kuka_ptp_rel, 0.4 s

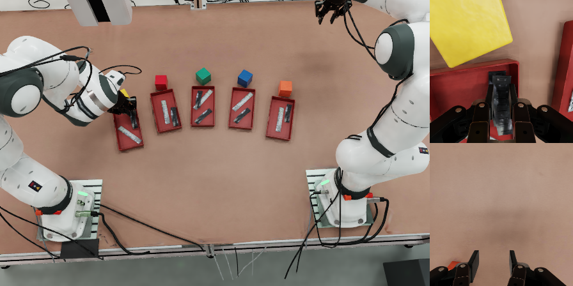R joints -5 14 6 -105 -2 118 2, 621 -515 249, 0 0 -100, -1 -100 0, 44. L joints -33 12 0 -151 -63 167 19, 370 303 26, 4 -27 -96, 15 -95 27, 21. Camera -308 -25 1214, 40 -2 -92, -5 -100 0

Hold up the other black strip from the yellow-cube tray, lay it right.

R: GRIP(44.6)
L: PTP_REL {A1 0.24, A2 0.00, A3 -0.14, A4 0.01, A5 0.19, A6 0.01, A7 -0.07}
L: GRIP(0.4)
